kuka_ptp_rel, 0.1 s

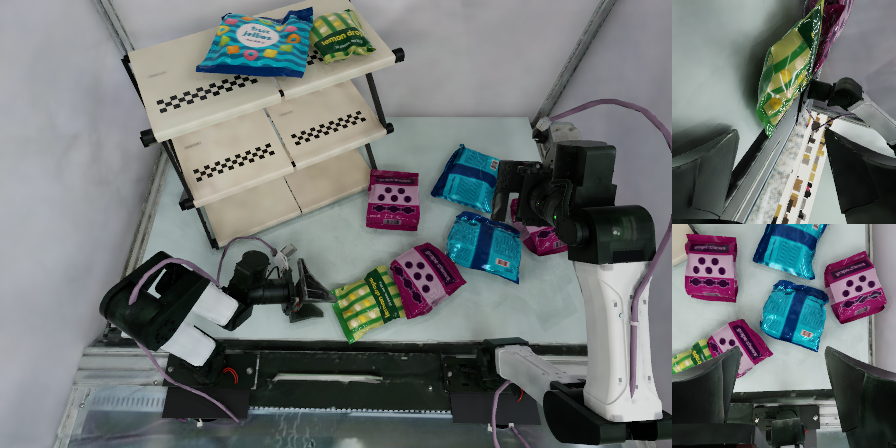R joints 5 60 91 -71 5 4, 236 -301 340, 76 -2 -64, -3 -100 0, 83. L joints -30 87 7 48 44 -68, 144 59 50, 19 -91 -38, 10 -37 92, 83. Camera -171 6 950, 51 3 -86, 2 -100 -2

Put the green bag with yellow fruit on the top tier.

R: GRIP(83.9)
L: PTP_REL {A1 -2.00, A2 2.15, A3 1.11, A4 1.46, A5 -2.02, A6 -1.61}
L: GRIP(84.1)
